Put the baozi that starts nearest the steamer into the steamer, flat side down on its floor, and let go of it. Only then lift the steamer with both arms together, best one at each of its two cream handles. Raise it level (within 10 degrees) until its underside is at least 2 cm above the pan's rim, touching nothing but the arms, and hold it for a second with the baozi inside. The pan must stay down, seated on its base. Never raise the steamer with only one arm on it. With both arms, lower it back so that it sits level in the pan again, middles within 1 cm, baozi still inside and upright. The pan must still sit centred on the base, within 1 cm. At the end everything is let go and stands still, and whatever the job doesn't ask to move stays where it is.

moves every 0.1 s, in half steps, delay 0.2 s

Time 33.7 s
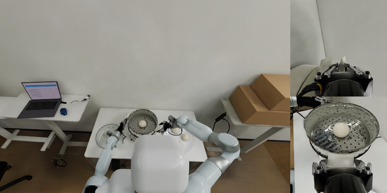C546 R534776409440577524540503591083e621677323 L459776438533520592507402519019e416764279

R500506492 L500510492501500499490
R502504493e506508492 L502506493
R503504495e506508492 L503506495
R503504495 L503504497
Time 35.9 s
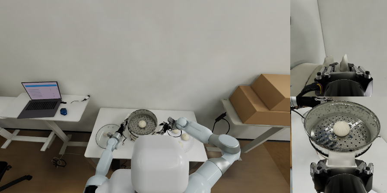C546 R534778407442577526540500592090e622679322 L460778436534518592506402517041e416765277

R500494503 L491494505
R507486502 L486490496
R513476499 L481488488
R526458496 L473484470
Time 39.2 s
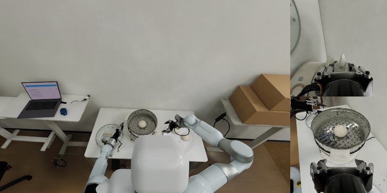C546 R545763403441577526540500591090e629673310 L451774421533517593505401516042e410761262

done
